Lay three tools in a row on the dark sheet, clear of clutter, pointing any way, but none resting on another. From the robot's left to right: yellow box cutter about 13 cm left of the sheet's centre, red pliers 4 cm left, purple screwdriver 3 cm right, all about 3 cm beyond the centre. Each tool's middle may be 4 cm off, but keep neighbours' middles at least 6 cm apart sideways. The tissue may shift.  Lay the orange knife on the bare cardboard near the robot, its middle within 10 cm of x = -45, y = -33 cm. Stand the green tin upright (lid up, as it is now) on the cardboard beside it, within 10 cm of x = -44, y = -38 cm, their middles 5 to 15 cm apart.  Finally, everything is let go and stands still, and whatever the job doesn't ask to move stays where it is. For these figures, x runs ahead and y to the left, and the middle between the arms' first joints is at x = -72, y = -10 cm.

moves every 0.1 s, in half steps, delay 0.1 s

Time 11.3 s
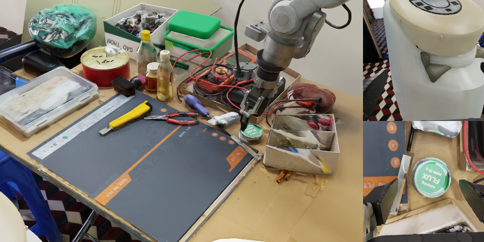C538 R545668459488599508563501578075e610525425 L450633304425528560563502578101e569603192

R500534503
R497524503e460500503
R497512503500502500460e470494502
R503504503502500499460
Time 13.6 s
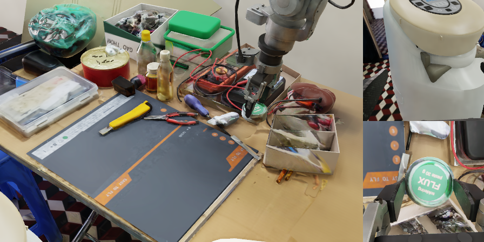C538 R545657460490599509564500577058e606513422 L450633304425528560563502578100e569603192

R463482410498490501490e475462487
R455476385497484500490e464452483
R472480365499478498490
R488488359499478498490
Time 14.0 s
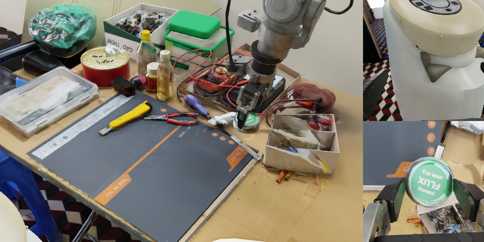C538 R538653443488599508558500582058e603507420 L450633304425528560563502578100e569603192

R515500354497478500490
R533506359497478500490
R550526366496480498490
R549540374497482500490
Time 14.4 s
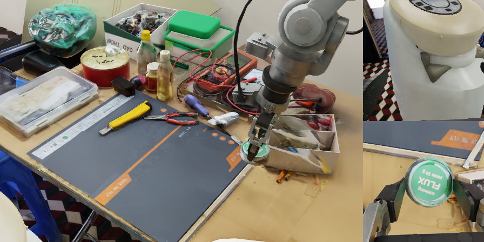C538 R541653416487599506545500590058e604505418 L450633304425528560563502578100e569603192

R543562404499488498490
R533576426497490497490
R517572456497496497490e477572528
R510566475e483566523
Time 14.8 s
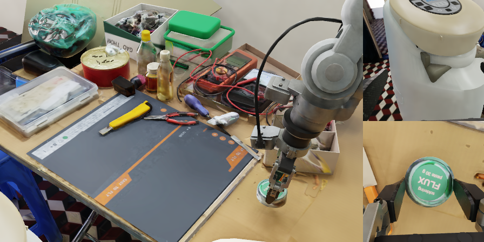C538 R548665400487599505537500593058e600513422 L450633304425528560563502578100e569603192

R501550492
R502536496
R500518500500498500519
R500506503500498500519
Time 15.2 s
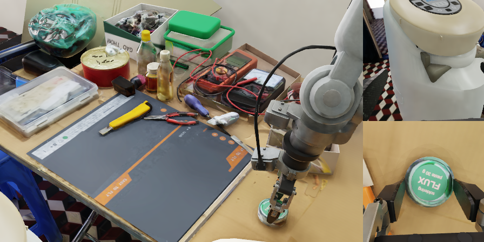C538 R548674397488599504537501593058e597522425 L450633304425528560563502578100e569603192

R500500503500500500516
R501500502500500500505
hold
hold
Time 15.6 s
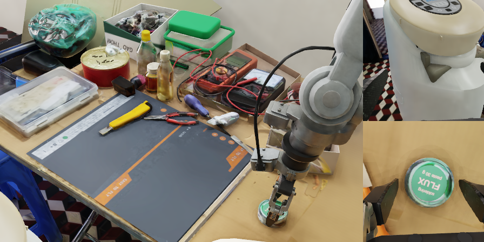C538 R548674397487599504536501593075e597521425 L450633304425528560563502578100e569603192

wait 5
R495478507
R492454512
R474428537501496504500
R462414560501492507500
R446434596504486510500e551462482
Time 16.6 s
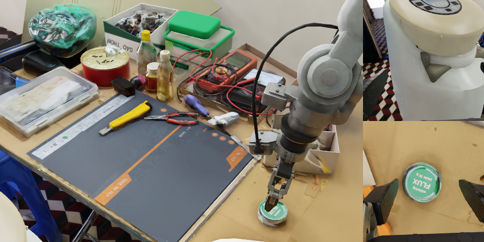C538 R546664402487599503534502594075e602515423 L450633304425528560563502578100e569603192

R437462616503484513500e527488492
R435484626505482514500
R435494629505480514500
R439500628505478514500
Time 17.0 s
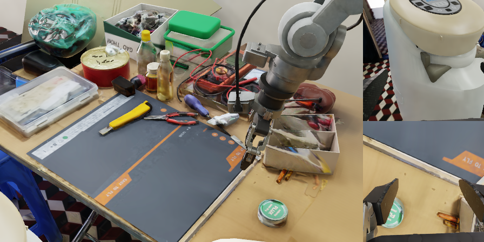C538 R534657422477597501520504598075e607511421 L450633304425528560563502578100e569603192

R436500630505476514500
R438500629505478514500
R436498630505478514500e455546515
R439506628505478512500e447558515
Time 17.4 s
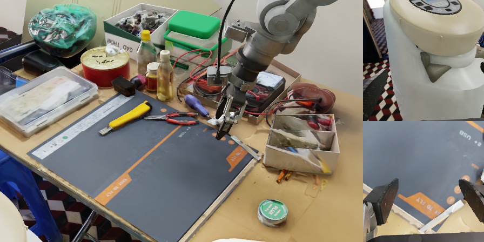C538 R521657445467594496501504600075e598517423 L450633304425528560563502578100e569603192

R435508629506482513500
R444518613505486512500
R457526596504490507500
R471526568503494503500
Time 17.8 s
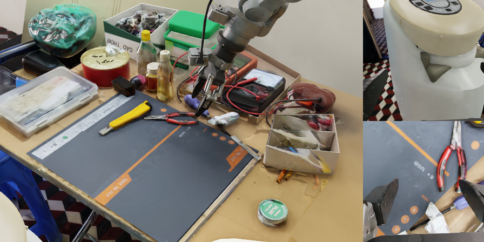C538 R509659467459591493488502599075e587529425 L450633304425528560563502578100e569603192

R478520548504496502500
R489512523
R494504508
R493500498
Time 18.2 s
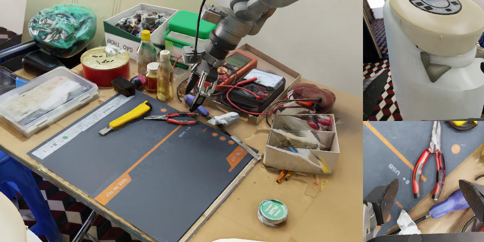C538 R507662475459591493485501599075e580537425 L450633304425528560563502578100e569603192

R493500495
R493500495
R495500497
R496500495
hold
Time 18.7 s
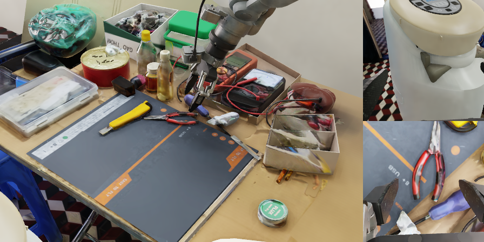C538 R506662475458591493485501599075e579537425 L450633304425528560563502578100e569603192

hold
hold
hold
R494520502
R488542505500504500500
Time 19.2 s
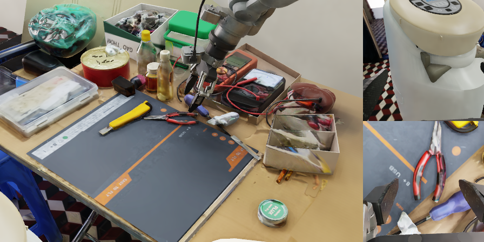C538 R505663475458591493485500599075e579538425 L450633304425528560563502578100e569603192

R489554502
R491554502
R493540504
R496530501
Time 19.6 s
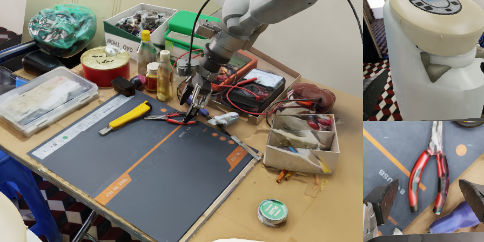C538 R503672475458591494487501599075e575546424 L450633304425528560563502578100e569603192

R497514503500500500460
R500504500500500500460
R501500502500500500460
R500500500500500500460
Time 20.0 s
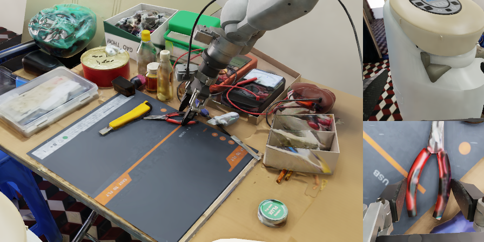C538 R502675475458591494487501599055e573549424 L450633304425528560563502578100e569603192

R501500502500500500460
R501500502500500500460
R501472502
R501446502
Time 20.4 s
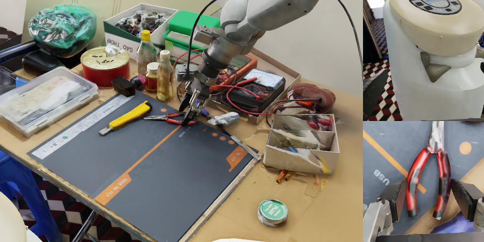C538 R502674475458591493486501599055e573548424 L450633304425528560563502578100e569603192

R498432504
R497438500
R499466498
R500488500
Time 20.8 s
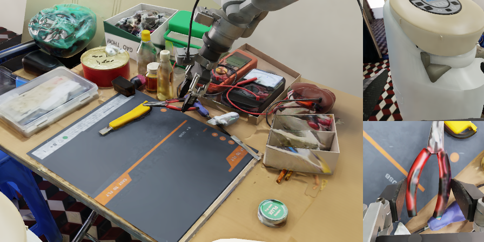C538 R502663476458591494486500599055e577540425 L450633304425528560563502578100e569603192

R506502498
R504502499
hold
hold
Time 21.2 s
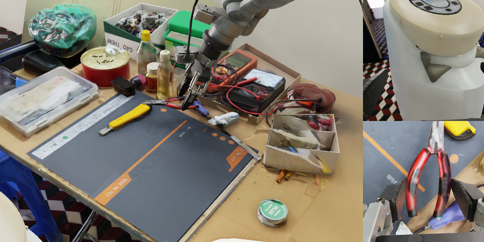C538 R502662475458591494486501599055e577538425 L450633304425528560563502578100e569603192

hold
R487494482500506500490
R474490464500510500490
R448486426498522501490
R434488404498534501490
R423490376494540502490
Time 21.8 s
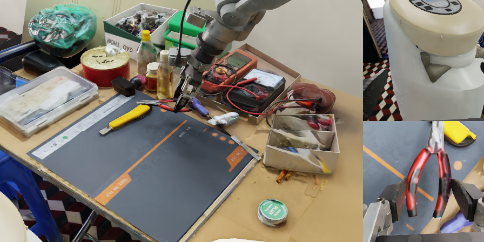C538 R496661469458591502502498600055e579532425 L450633304425528560563502578100e569603192

R423494373496544501490
R427506378496538501490e486510499
R427514380496532501490e468526496
R442534407496524501490
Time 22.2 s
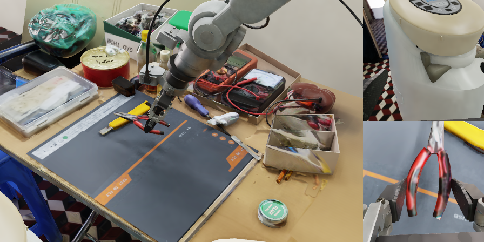C538 R482661449460591515534499594055e577530424 L450633304425528560563502578100e569603192

R454548423497512500490
R477556459
R486554478
R492540494
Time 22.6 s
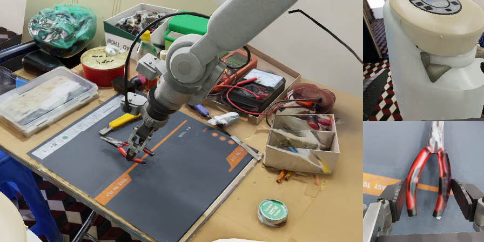C538 R475670436462591517542501591055e569536422 L450633304425528560563502578100e569603192

R495530494
R493514495500500503517
R495504497498500501517
R496500498500500500515
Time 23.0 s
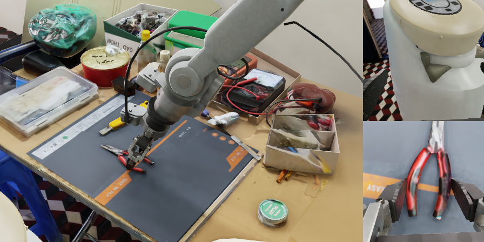C538 R474675436462591517542501591061e566540421 L450633304425528560563502578100e569603192

R497500500500500500505
R497500497
R497500497
hold
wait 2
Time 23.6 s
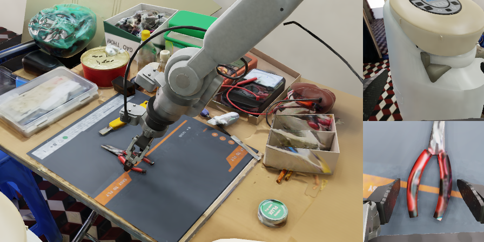C538 R474675436462591517542501591071e566539421 L450633304425528560563502578100e569603192

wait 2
R500482506
R499462511
R498430534501496502506
R499414551501492504506
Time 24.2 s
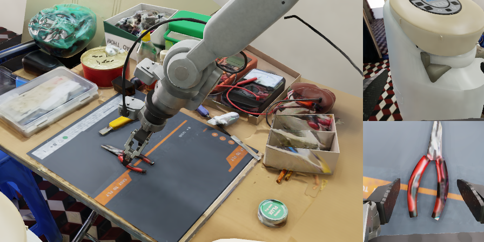C538 R473669437461591516541501591071e568537422 L450633304425528560563502578100e569603192

R497428585504484510516
R497452606505476512513
R506486625506476510516
R503502631506478510510
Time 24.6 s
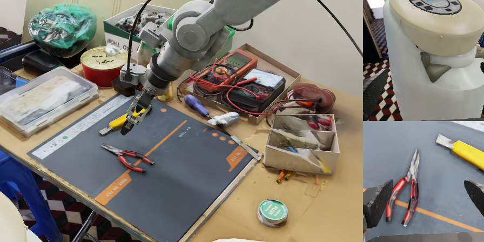C538 R471657451452587510526503597087e573533423 L450633304425528560563502578100e569603192

R508520615505484506506
R505522600507488505500e478562496
R501520568505494503500e482554495
R502516548503498503500
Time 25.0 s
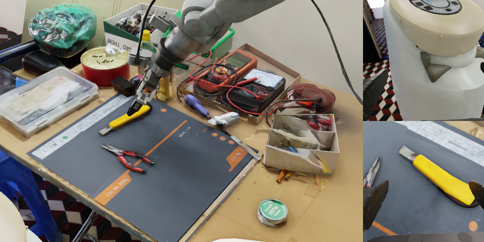C538 R471660471447584506513501599095e570542423 L450633304425528560563502578100e569603192

R499508523
R503504513
hold
hold
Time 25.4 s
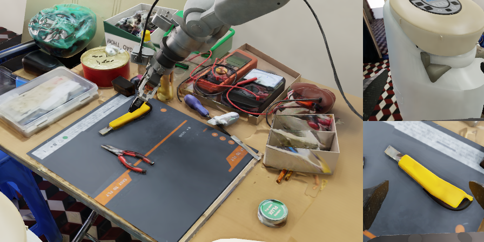C538 R471661475446584506513501599095e568547422 L450633304425528560563502578100e569603192

hold
R489520502
R476540503
R477552501
R485552508
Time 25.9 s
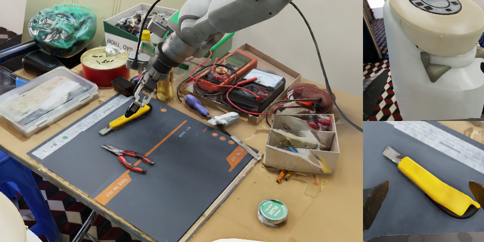C538 R468666474446584506512501599095e564552420 L450633304425528560563502578100e569603192

R494540511
R495530507
R498512507500502500460
R501504504500502500460
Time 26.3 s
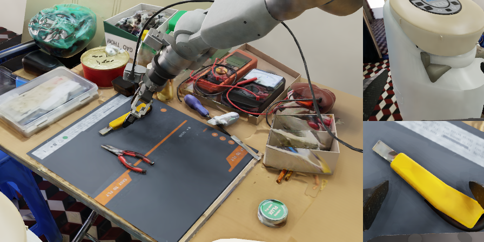C538 R466674475446584506512501599090e560561417 L450633304425528560563502578100e569603192

R500498503500500500460
R500500500500500500460
R501502502502500499460
R503504500500500497460
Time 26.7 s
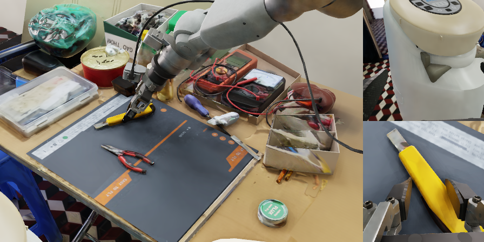C538 R466674476446584506513501599038e560561417 L450633304425528560563502578100e569603192

R503502500499500498467
R503502500500500500468
R503502500500500500468
hold
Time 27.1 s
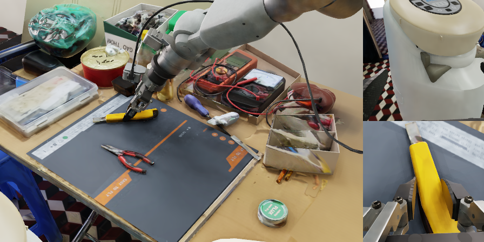C538 R466674476446584506512501599033e559561416 L450633304425528560563502578100e569603192

hold
hold
hold
R502476499
R502448499
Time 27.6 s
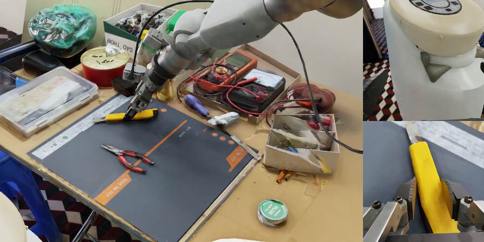C538 R467674475446584506512501599033e560560417 L450633304425528560563502578100e569603192

R494428502
R489428502
R492458499
R494480500
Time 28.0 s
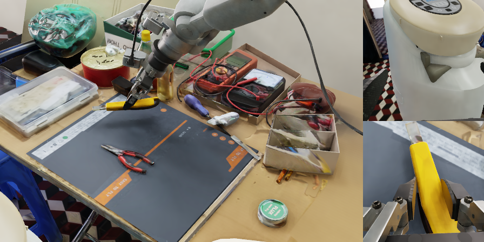C538 R467663475447584506513501599033e563551420 L450633304425528560563502578100e569603192

R497494500
R495492504
R495492507
R495492507
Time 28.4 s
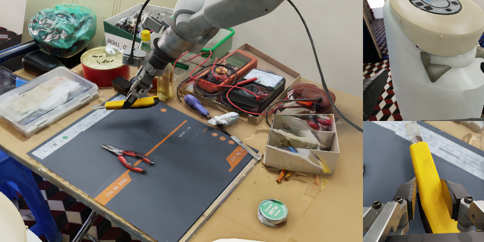C538 R467663475447584505512501599033e564550420 L450633304425528560563502578100e569603192

R495494504
R496494501
R497496500
hold
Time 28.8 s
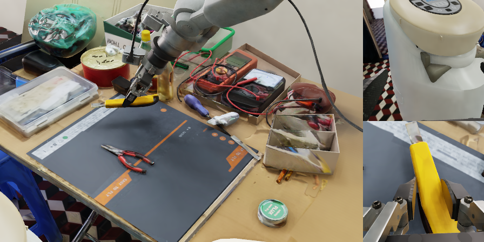C538 R467662476446584506512501599033e564549420 L450633304425528560563502578100e569603192

hold
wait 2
R496496474500508500490
R491492447500516500490
R480492395497530500490
